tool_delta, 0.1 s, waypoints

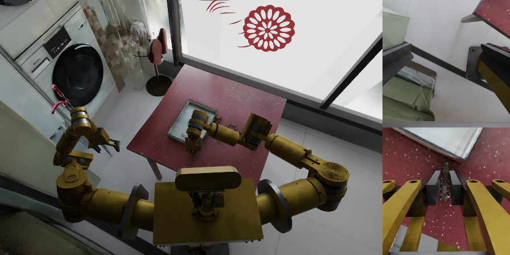R -1 1178 507, -1 98 20, 100 1 0, 14. L -466 1127 486, 1 100 -2, 100 -1 6, 91. Camera 1217, -1 87 49, 100 1 0

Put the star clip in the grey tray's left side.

R506500487499501499494 L500500500500500500500
